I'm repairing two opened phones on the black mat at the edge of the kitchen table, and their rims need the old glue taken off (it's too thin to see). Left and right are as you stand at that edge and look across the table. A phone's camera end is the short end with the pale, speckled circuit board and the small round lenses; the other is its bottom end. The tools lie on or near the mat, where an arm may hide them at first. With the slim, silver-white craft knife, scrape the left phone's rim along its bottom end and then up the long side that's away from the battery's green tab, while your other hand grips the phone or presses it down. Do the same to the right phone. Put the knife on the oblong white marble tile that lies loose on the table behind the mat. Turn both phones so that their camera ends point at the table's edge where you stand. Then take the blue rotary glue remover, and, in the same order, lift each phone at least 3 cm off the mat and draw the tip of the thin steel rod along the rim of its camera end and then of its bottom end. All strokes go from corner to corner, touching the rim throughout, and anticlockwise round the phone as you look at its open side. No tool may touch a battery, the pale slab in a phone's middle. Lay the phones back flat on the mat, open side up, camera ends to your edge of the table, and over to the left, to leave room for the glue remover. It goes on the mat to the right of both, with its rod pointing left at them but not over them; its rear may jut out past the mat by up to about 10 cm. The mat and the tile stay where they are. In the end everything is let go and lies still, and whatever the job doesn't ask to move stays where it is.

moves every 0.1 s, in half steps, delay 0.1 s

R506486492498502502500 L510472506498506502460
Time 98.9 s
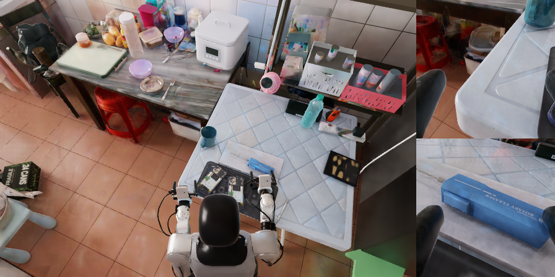C556 R559772384501524597599488502083e554757295 L466772375498518598600491503083e471762284

R510470484494504502500 L522446510496514502460
R518470470492510506500 L540452520494526506460
R526478460488514510500 L556478524492536506477
R530490452486516512500 L564504526488540506489
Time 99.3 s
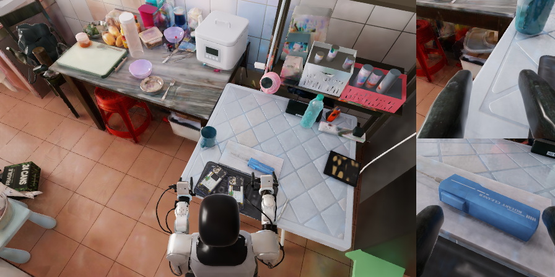C556 R562770379505530595599489498083e554757291 L471765378509521597600496492029e468762288

R528492452486514512500 L566510526488542506500
R528494452486514510500 L564514528486542506500
R528494452486516510500 L564514528486542506500
R528494452486516512500 L564514526486540506500
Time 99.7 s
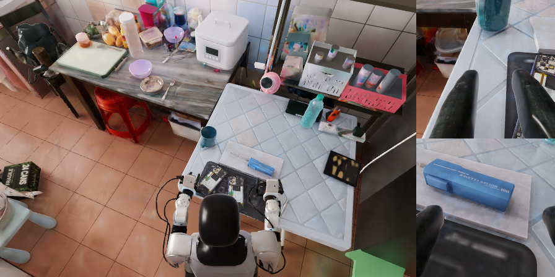C556 R567769370511539591599494490083e554757285 L482766384532528591594499467027e464762297

R530496450486516512500 L562516524486540506500
R530498448486516512500 L560514526486540508500
R530498448486514510500 L560514526488540508500
R526496452486514510500 L556512524488538506500
